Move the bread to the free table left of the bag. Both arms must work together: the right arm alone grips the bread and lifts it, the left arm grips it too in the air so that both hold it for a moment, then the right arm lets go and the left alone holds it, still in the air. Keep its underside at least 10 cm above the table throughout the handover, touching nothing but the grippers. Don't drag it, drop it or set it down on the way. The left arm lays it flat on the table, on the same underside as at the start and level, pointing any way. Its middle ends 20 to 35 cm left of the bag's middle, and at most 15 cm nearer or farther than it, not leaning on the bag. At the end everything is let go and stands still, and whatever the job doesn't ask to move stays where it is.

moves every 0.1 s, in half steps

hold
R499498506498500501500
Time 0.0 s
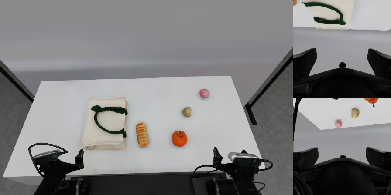C555 R572673306504545589400495508100 L416677308499552585400504496099

R498494511495498504500
R497490520492498506500
R496482531490498507500
R494474539489498508500
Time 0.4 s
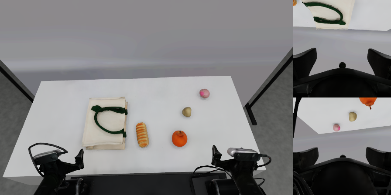C555 R571673309501551586401491506100 L416677308499552585400504496099

R490472550489498508500
R484472559486498508500
R478476567486496508500
R468478577485496506500
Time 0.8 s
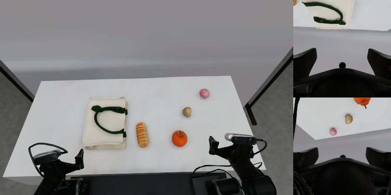C555 R568670318496560580401487505100 L416677308499552585400504496099

R456484585482494506500
R444492592481494504500
R431502594482494503500
R416512595484494502500
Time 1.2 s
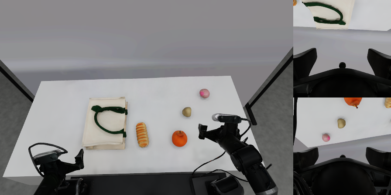C555 R558671332492570571401485503100 L416677308499552585400504496099

R402524593484492499500
R389538588483492498500
R377552580483490498500
R367564570485490496500
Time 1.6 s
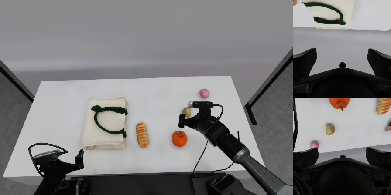C555 R540680345490579560401488500100 L416677308499552585400504496099

R362578559485488494500
R358586544488488494500
R360598530488488494500
R365606514488488494500
